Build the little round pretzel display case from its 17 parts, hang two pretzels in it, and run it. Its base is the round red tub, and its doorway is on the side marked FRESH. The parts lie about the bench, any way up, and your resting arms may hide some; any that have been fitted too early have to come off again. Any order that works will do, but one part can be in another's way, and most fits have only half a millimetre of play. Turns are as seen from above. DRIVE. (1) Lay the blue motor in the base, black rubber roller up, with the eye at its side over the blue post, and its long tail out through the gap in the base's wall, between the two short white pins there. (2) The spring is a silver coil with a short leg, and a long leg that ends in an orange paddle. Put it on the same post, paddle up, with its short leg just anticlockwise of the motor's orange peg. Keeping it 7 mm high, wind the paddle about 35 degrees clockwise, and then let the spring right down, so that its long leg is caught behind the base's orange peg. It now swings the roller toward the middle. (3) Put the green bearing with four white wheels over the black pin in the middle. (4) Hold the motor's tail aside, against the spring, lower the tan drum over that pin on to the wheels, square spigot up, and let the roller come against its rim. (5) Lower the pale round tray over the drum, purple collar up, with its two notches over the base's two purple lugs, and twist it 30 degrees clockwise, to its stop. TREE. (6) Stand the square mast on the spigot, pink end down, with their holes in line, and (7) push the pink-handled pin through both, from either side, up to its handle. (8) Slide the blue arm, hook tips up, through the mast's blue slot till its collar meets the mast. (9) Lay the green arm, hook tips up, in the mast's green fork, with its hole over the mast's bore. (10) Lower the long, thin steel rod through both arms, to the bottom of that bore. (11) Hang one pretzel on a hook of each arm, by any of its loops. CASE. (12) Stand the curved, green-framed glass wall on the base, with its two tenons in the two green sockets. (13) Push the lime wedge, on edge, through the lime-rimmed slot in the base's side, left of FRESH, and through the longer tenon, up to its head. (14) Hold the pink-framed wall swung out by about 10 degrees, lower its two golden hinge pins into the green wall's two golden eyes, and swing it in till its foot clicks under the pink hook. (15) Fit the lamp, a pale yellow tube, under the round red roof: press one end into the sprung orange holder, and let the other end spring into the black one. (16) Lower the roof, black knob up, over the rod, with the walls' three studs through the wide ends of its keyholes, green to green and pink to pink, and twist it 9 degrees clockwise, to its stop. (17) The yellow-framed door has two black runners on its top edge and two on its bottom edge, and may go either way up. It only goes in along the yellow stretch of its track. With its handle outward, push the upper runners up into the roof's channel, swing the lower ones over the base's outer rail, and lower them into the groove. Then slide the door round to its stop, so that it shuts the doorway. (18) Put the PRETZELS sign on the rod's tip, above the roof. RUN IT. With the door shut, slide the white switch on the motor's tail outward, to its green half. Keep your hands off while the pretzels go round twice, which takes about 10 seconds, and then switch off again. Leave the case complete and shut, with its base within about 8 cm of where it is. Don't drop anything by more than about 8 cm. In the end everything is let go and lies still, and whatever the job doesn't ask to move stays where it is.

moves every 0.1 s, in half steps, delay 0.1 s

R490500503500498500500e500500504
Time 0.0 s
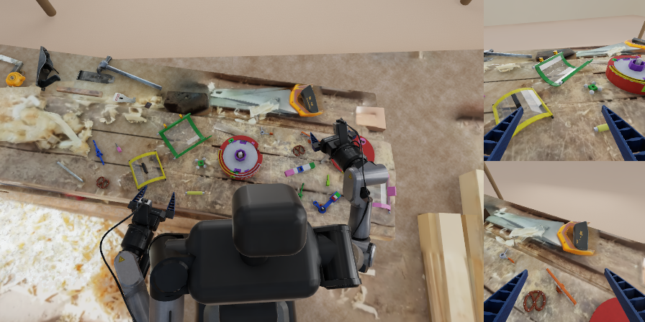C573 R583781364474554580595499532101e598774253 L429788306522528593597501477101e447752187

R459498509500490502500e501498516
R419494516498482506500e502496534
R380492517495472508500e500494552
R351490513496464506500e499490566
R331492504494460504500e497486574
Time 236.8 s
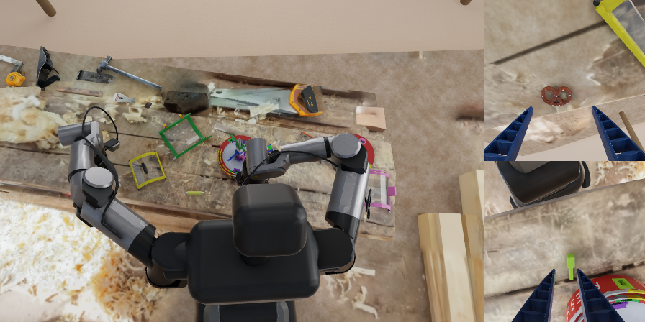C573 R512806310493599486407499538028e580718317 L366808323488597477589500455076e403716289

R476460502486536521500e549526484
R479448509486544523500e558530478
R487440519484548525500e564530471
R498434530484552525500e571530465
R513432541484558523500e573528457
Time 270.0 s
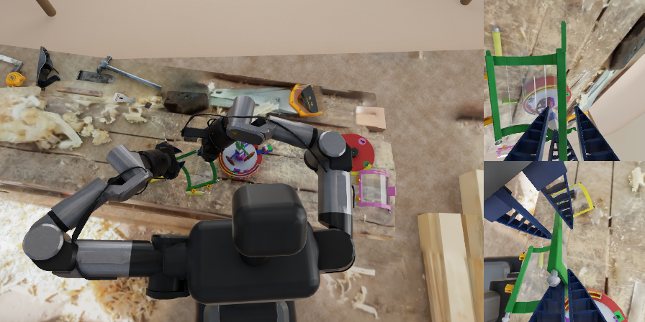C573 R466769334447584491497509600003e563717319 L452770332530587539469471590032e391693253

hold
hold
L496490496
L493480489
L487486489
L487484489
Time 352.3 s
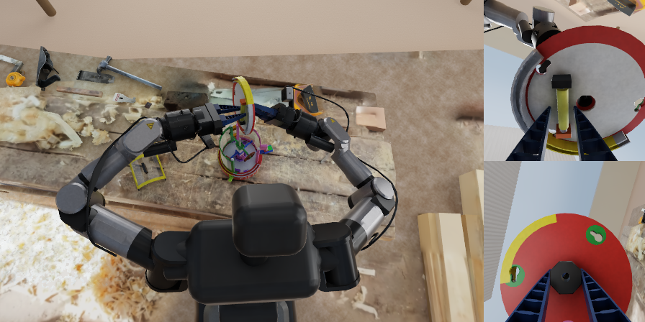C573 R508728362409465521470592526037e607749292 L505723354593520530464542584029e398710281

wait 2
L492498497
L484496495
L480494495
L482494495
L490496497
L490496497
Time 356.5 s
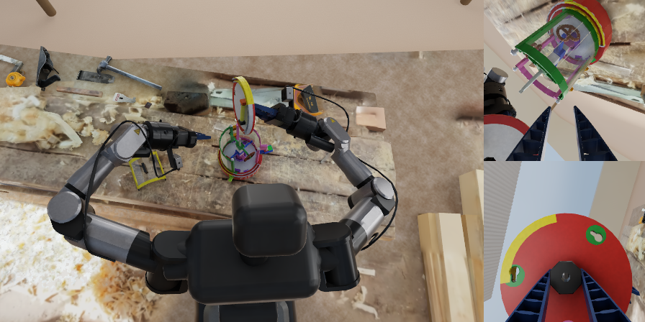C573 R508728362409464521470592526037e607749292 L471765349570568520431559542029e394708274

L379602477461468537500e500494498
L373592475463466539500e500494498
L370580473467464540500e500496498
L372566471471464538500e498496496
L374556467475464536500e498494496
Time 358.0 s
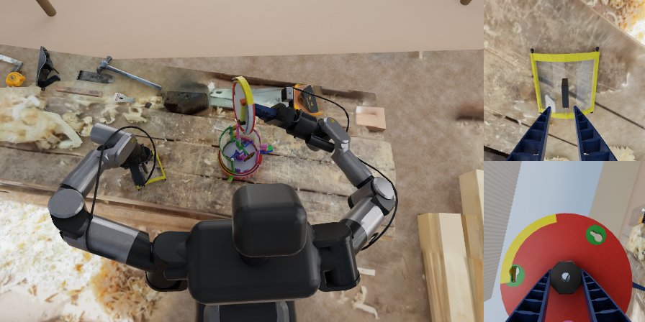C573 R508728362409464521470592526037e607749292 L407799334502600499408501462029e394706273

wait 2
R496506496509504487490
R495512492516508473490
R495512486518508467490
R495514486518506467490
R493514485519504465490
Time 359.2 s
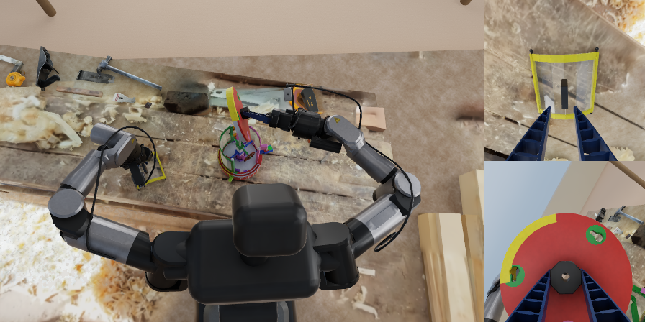C573 R506734358403504524516584551037e618727292 L407799333502600499408501462029e394706273

R495512488519496465490
R495512490519496465490
R495510490520496467490
R495510490520494467490
R495512488518492467490
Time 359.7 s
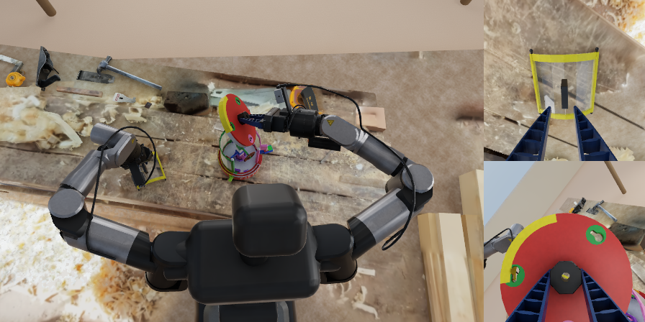C573 R505738355407529524538566565037e618711294 L407799333502600499408501462029e394706273

R495508490518490467490
R497508490519490465490
R497508492518490467490
R495508490518486467490
R493512489516486467490
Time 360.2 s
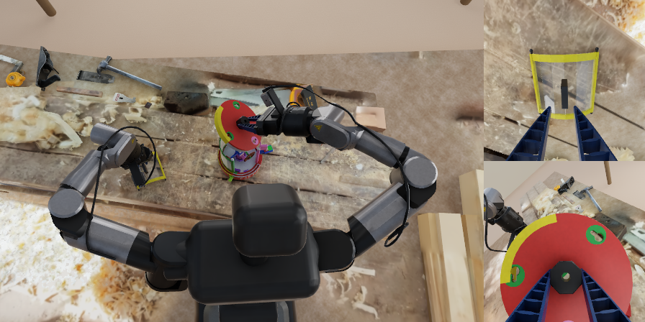C573 R504742352418552522548543577037e613698297 L407799333502600499408501462029e394706273

R493510491516486469490
R495510492514484469490
R496510494512484469490
R494510494512482469490
R494510494512482469490
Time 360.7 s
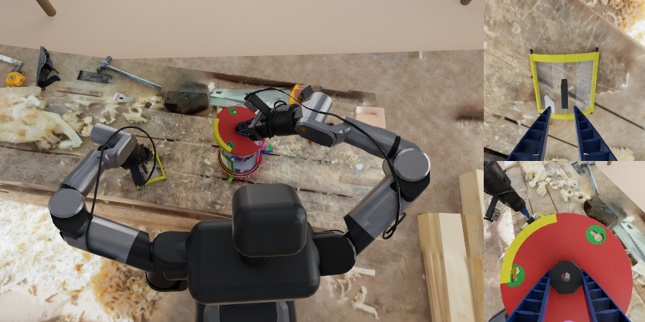C573 R503745349433572519545519587037e605690301 L407799333502600499408501462029e394706273

R494510494512480469490
R494512494510480471490
R494516494508482473490
R496518498505490484490
R498518502502496494490
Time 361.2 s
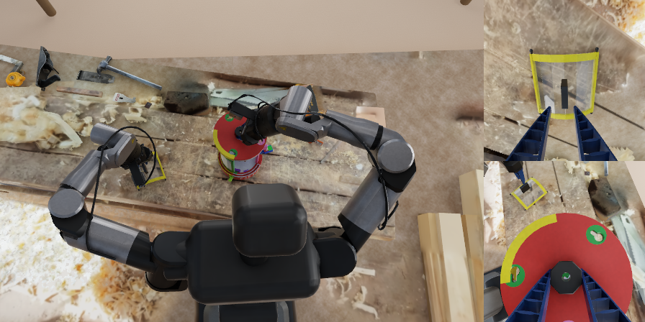C573 R502749346450586515533502595037e595686306 L407799333502600499408501462029e394706273

R502518504
R500518502e499518508
R500516502e501518508
R498516498500498498490
R500516500
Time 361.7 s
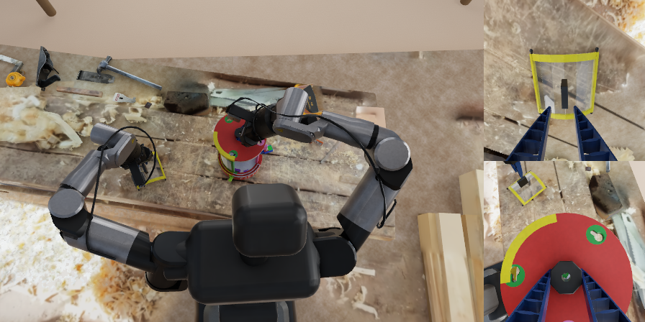C573 R502752347452586515532501595037e594687307 L407799333502600499408501462029e394706273

R500512500
R500508500
hold
hold
hold
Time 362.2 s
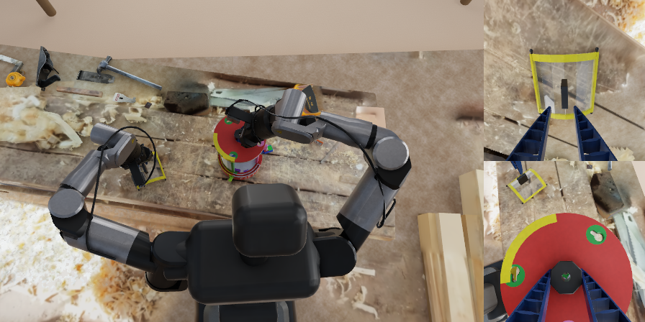C573 R502754346453587515531500595037e593688308 L407799333502600499408501462029e394706273

hold
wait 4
R502506500
R502510500
R502516500
R502516500
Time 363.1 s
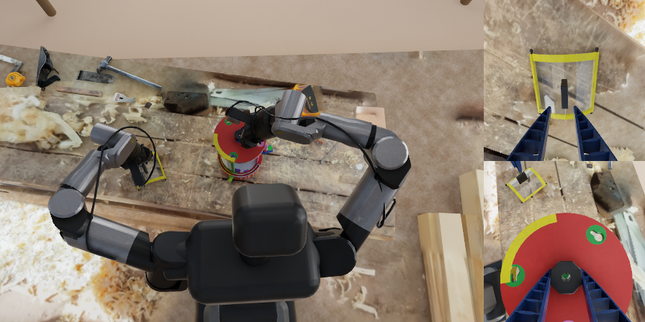C573 R502756346453587515531500595037e593689308 L407799333502600499408501462029e394706273

R502524500
R500530500
R500532498
R500530498
R500522500
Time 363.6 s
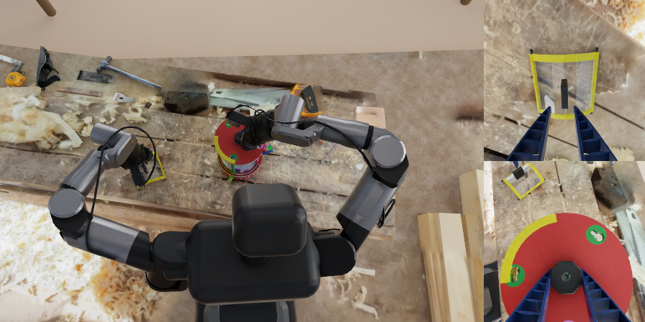C573 R502762347453587515531500595037e593691309 L407799333502600499408501462029e394706273

R502516500
R500508500500498500490
R500506502500496500490
R498504500
R498502500
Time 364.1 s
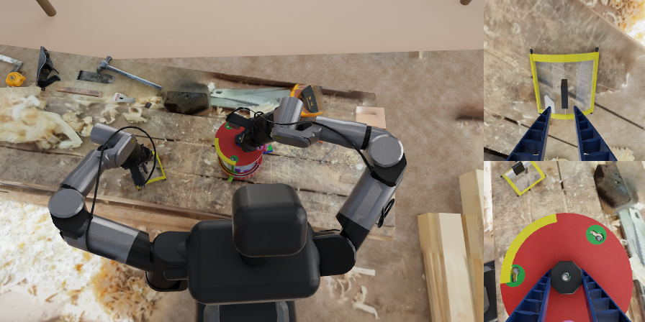C573 R502765346453587515529500596037e593692309 L407799333502600499408501462029e394706273

R500504498500504500490
R502504498500508500490
R504504500
R504502504
R500502504500496500490
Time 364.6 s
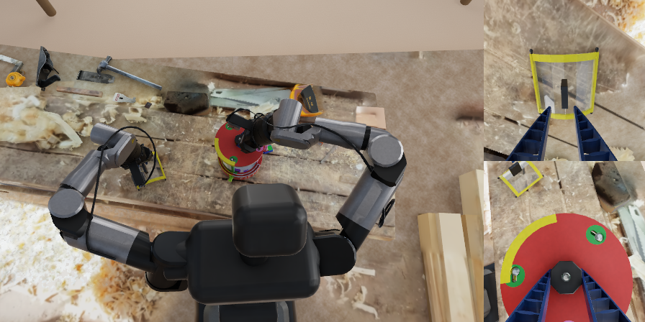C573 R502766346453587516532500595037e593692309 L407799333502600499408501462029e394706273

R498504504500492500490
R498504502
R500506500500502500490
R500506500
R502508498
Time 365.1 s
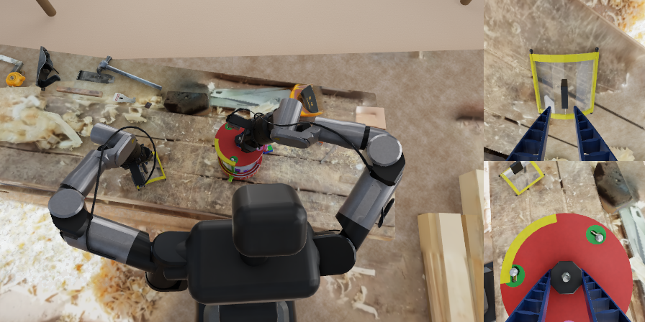C573 R502767347452587515530500595037e593693310 L407799333502600499408501462029e394706273

R502508498
R502506498
R502506498
R504506498
R504506498
R502506498
R502506498
R502506500
R502506500
R502506498
R502506498
R502506498
R504506498
R504508498500506500490
R504508498500510500490
R504508498500510498490
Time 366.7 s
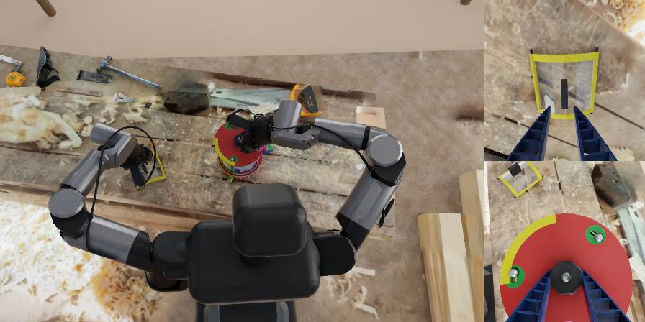C573 R502767347452586516532500595037e593693309 L407799333502600499408501462029e394706273

R504508498498510498490
R504508498498508498490
R504506498498510498490
R504506498500510498490
R504506498500510500490
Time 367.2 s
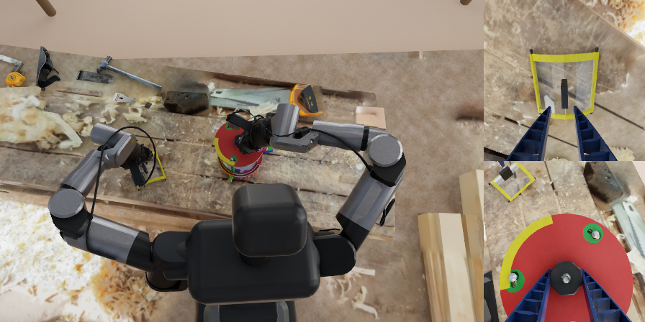C573 R502767347454586521541500591038e593691309 L407799333502600499408501462029e394706273

R504506500498510500490
R504506500498510498490
R504506500500510498490
R504506500500510498490
R504506500500510498490
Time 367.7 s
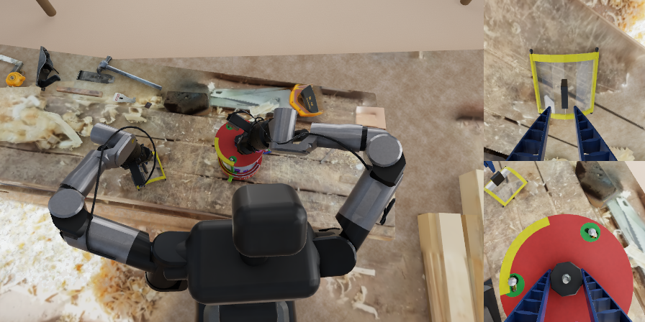C573 R502767347456586525549500587039e592690309 L407799333502600499408501462029e394706273

R504506500500510498490
R506504498
R506504498
R506504500
R504504500
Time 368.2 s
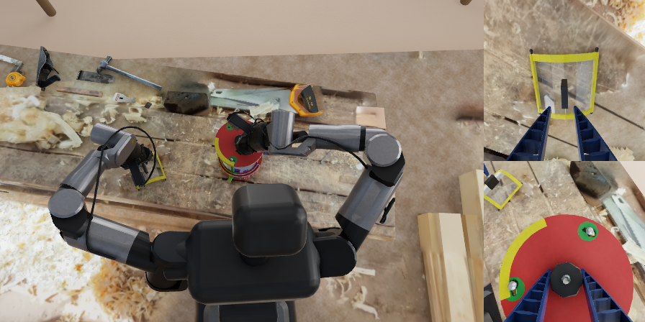C573 R502768347457586527553500585039e591689309 L407799333502600499408501462029e394706273

R504504500
R504504500
R504504500
R504504500
R504504500
R504504500
R504504500
R504504500
R504504500
R502506500498504500490
R498508500500506500490
R500508500
R502508500
R504508500
R504508498
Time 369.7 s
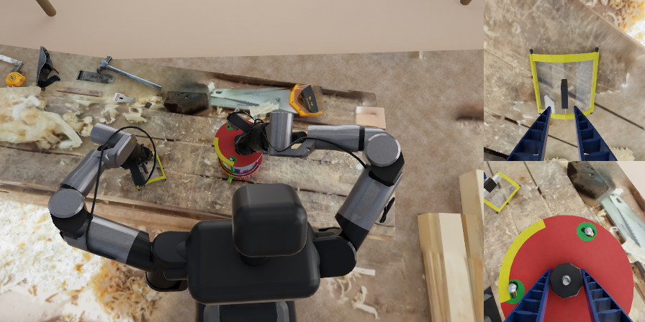C573 R501768347457586529555500583039e591689309 L407799333502600499408501462029e394706273

R504508498
R504508498
R504508498
R504508498
R504508498
R504508498
R504508498
R504508498
R504508498
R502510500500502500490
R500510500502506500490
R502510498
R504510498
R504510498
R504510498
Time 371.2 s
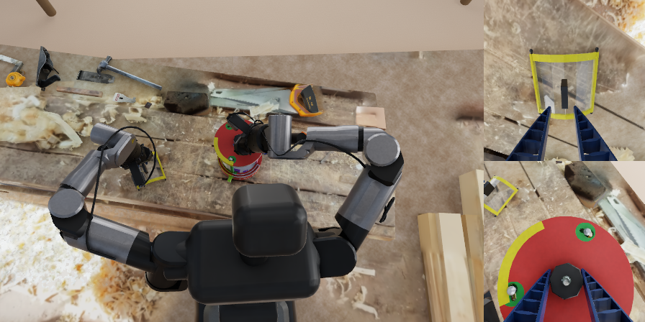C573 R501768347457585531558499582039e591689309 L407799333502600499408501462029e394706273

R504510498
R504510498
R504510498
R504510498
R504510498
R504510498
R504510498
R504510498
R504510498
R502506498498492498514
R502500500498486498514
R502500500498486500512
R500494502500484500500
R500496502498484500500
R500494502498486500500
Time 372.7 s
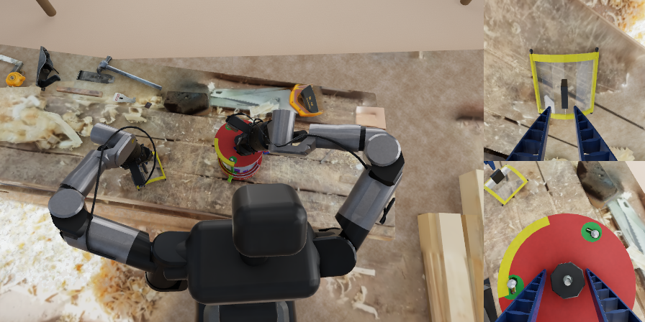C573 R501769346455586524545499589052e592690309 L407799333502600499408501462029e394706273

R502496502498486500500
R502496502498484500500
R502496504498492500500
R500496504
R498496502
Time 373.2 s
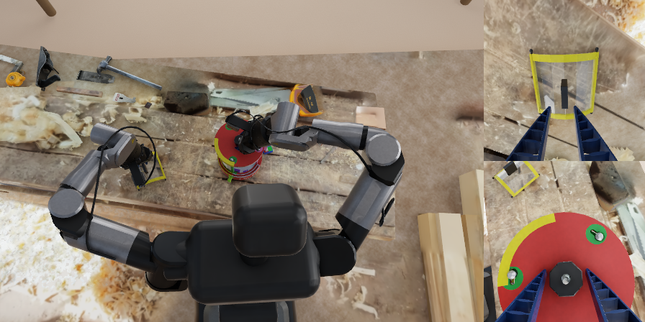C573 R502768346454587518535500594052e592692310 L407799333502600499408501462029e394706273

R498496500
R498496502
hold
hold
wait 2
R500500498500498500490
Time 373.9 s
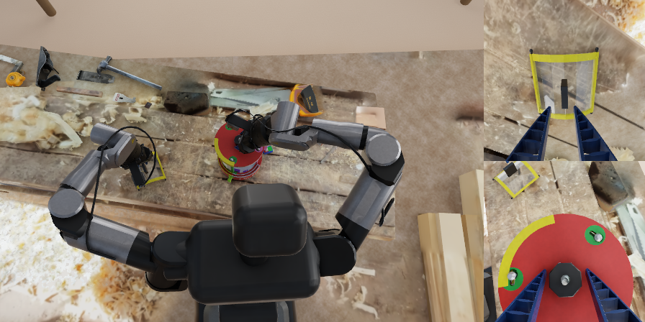C573 R501768347453587518535500594052e592692310 L407799333502600499408501462029e394706273

R500500498500494500490
R500500500500496500460
R500500502500500500460
R500500500500500500465
R500500500500500500464
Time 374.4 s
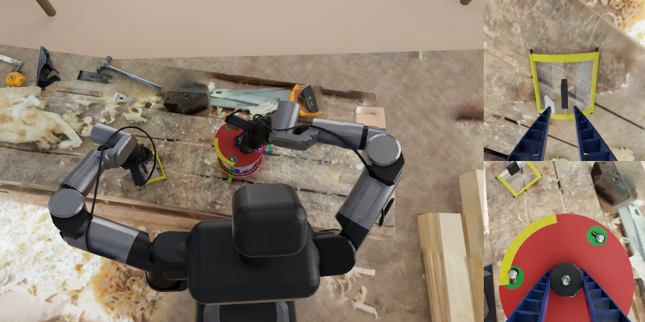C573 R501768346453587517533500594037e592692310 L407799333502600499408501462029e394706273

R500500500500500500464
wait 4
R500500500500504500490
R500500502500508500490
R500502500500510500490
R500502500500512500490
R502502500502510500490
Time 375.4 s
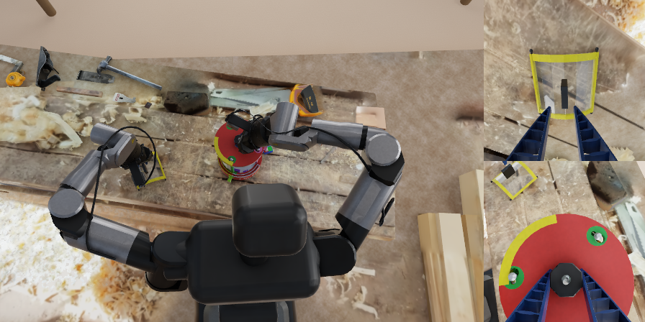C573 R501768347454587519538500593037e592692310 L407799333502600499408501462029e394706273

R502502500500510500490
R502502500500510500490
R502502500500510498490
R500502500500510498490
R500502502500512500490
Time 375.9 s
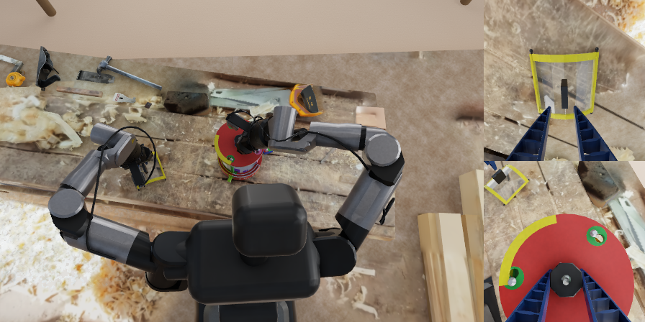C573 R501768347456587523547500588037e591690309 L407799333502600499408501462029e394706273

R502502500500508500490
hold
hold
hold
L498524502502498500500e500508504
L494570502502498504500e503528512
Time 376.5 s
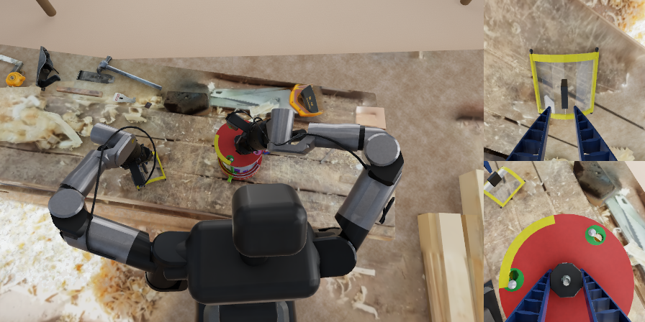C573 R501768347457587525551500586037e591689309 L407800334502600500408501462029e394706273

L494584496500500506500e503536516
L499548492e501520508
L498510498
hold
hold
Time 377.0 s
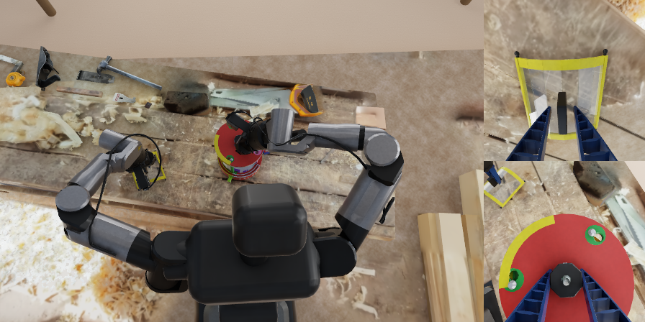C573 R501768347457587525551500586037e591689309 L406811334499600500408499461029e394711275

hold
L500500500502500500471
L500500500502500500471
L498500500500500500485
L498500500500500500491
L500500500500500500491
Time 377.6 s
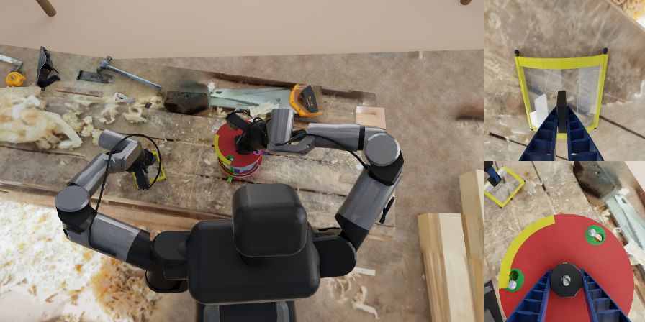C573 R501768347457587525551500586037e591689309 L406811334499600501408500461010e394711275

L502500500500500500491
L500490500
L500480500
L500474502
L502472504
L502472504
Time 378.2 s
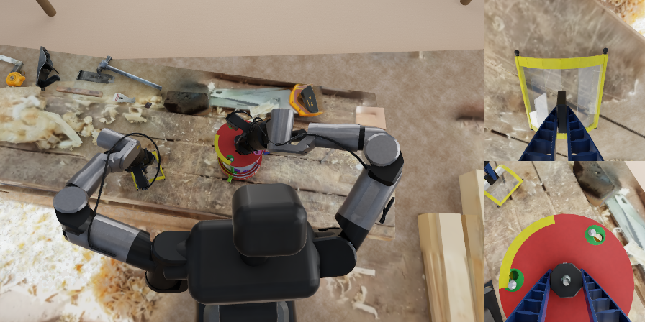C573 R501768347457587525551500586037e591689309 L406808333499600500408499461010e394709274

L502470504
L502480504
L500492504
hold
hold
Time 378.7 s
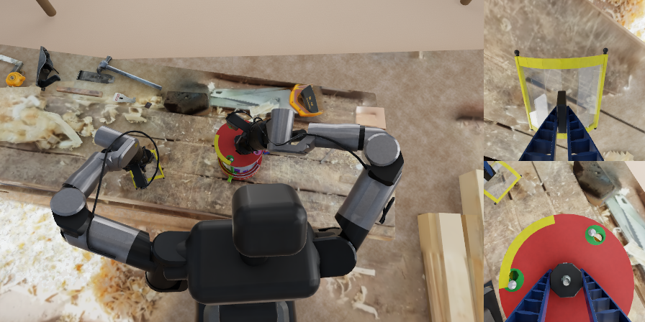C573 R501768347457587525551500586037e591689309 L406804333499600500408499461010e394708273

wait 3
L504498500500496496491e500502498
L517500491497486488491e496504494
L531500482494474477491e495510488
L546496475492464469491e491514481
L554486476491456461491e488514475
L560474478487450455491e488516471
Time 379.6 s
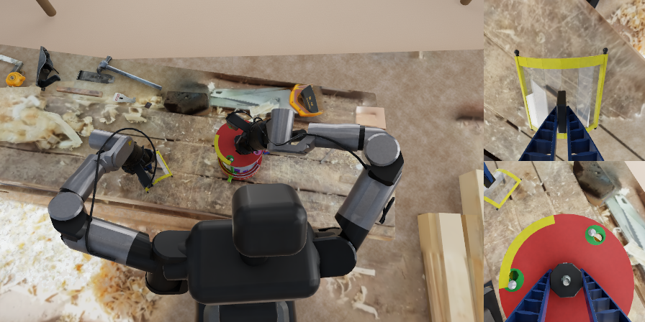C573 R501768347457587525551500586037e591689309 L413803331515599498416511446010e393709271

L559460488485444451491e488514467
L556442498486442447491e487512463
L546428507488442447491e489508459
L533416516490446447491e489504459
L521408522490450449491e491500463
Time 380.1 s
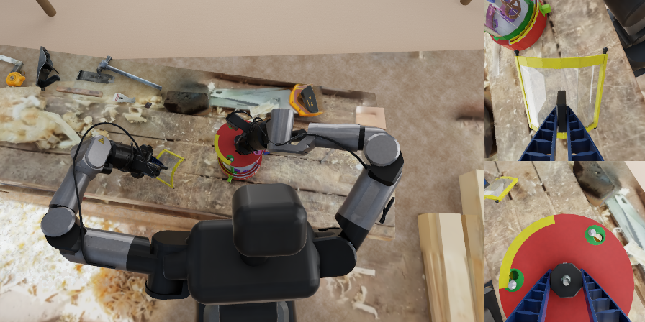C573 R501768347457587525551500586037e591689309 L429787330561579508469533411010e389712262

L508406525491456453491e492498467
L500410524493464459491e494496470
L495422520494470466491e496494476
L493440516498478476491e497494482
L493466510499488486491e499498488
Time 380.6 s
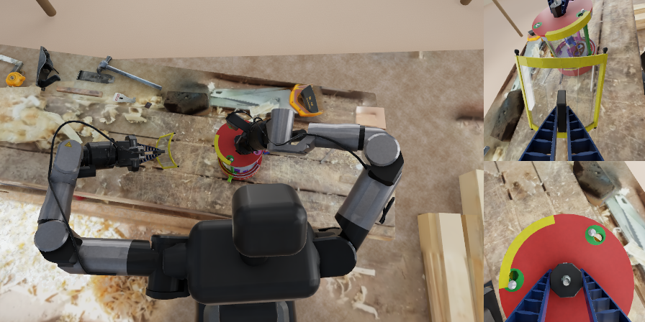C573 R501768347457587525551500586037e591689309 L431765336580553528513530405010e388711255

L496486504498496494491e500500496
hold
hold
hold
hold
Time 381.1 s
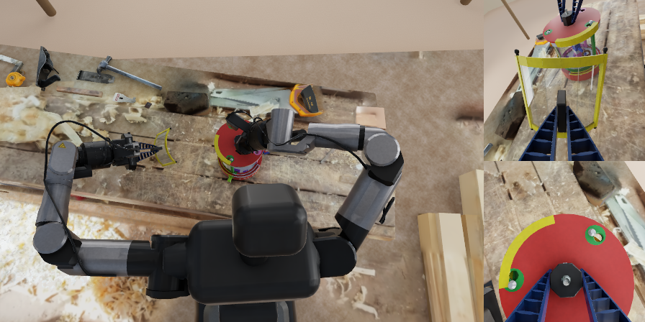C573 R501768347457587525551500586037e591689309 L431762336581550530517529406010e388711254

L512512501500498496491e500508498
L540538507499494484491e500534500
L580572510498490468491e502570502
L616596506493488457491e508596505
L642602498487486455491e518608505
L657596487485486457491e526608504
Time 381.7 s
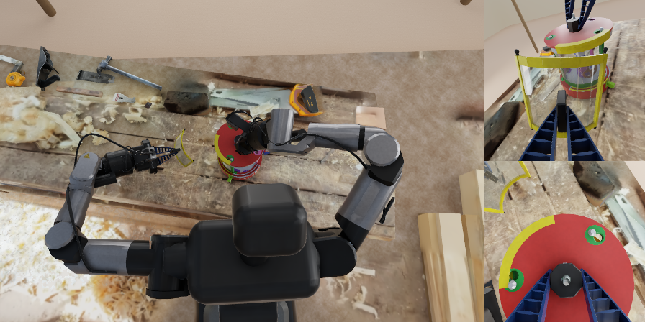C573 R501768347457587525551500586037e591689309 L448777339588530537532521408010e389725254

L654580477483488461491e532598504
L630558473482492471491e530578504
L586532480487496483491e522548504
L537512491497500492491e510520503
L508502499
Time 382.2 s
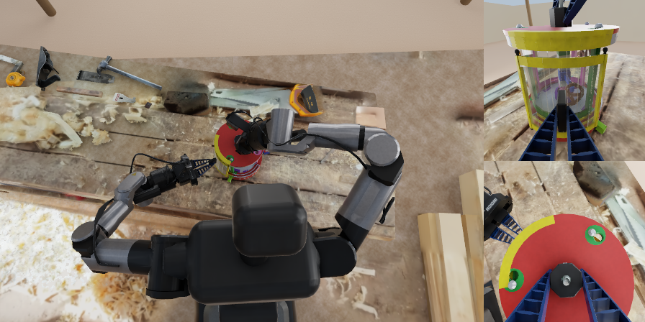C573 R501768347457587525551500586037e591689309 L478792335590513542542500409010e395745255

hold
hold
hold
L504496500500500502491
L506494502
L504490502
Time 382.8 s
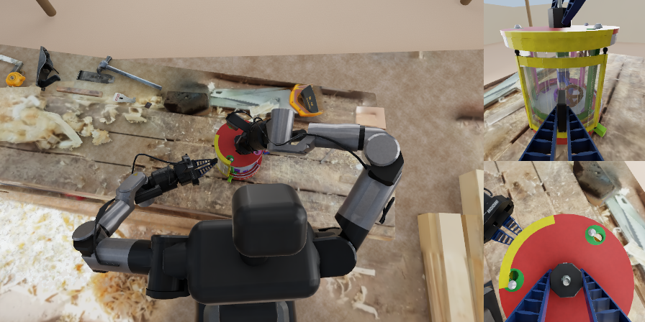C573 R501768347457587525551500586037e591689309 L479792335590512542542500409010e395745255

L500490502
L500488500
L500484500
L502486502
L502490502500502498491
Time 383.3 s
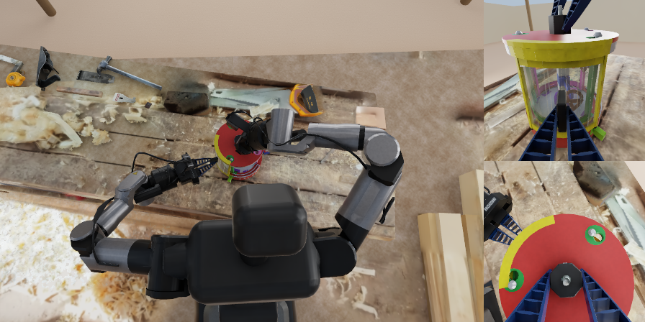C573 R501768347457587525551500586037e591689309 L479790335590513542542500409010e394743255

L504494502502502494491
L504498502505500492491
L506500500505500490491
L506500500505500490491
L506502502503500492491
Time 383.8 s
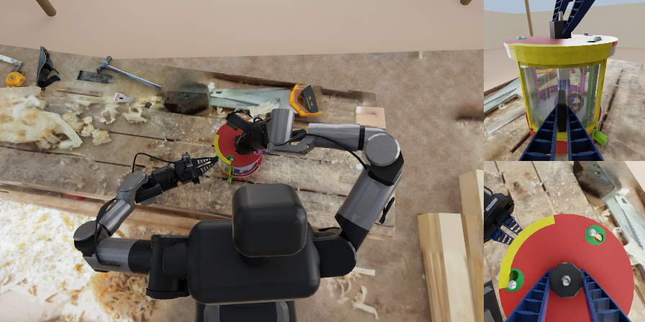C573 R501768347457587525551500586037e591689309 L480789336591507542542500409010e396746255

L506502502503500492491
L504504500502500494491
L504504500502500496491
L502506500
L500508500
